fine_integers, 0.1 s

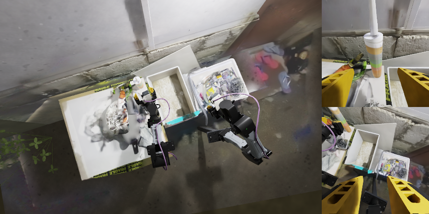R 233 -119 348, 51 20 -84, 43 -90 4, 45. L 409 265 165, 93 25 -26, 24 -97 -5, 88. Camera 227 183 1367, 5 -1 -100, -20 -98 0
23297,-11872,34776,-28540,-6626,-8682,4481,40870,26523,16534,-23431,-2360,-17789,8781

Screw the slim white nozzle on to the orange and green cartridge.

23313,-11862,34786,-28537,-6625,-8688,4462,40860,26490,19909,-22381,-2607,-19062,8798
